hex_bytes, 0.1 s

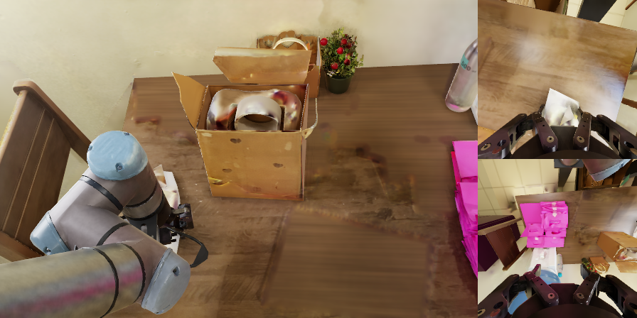R 411 383 342, 3 88 48, -100 -2 10, 87. L -230 789 386, -2 100 7, -99 -1 -16, 68. Camera 814, -8 81 58, 99 10 0

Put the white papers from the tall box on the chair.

80080080080080080001480280081880080080095D
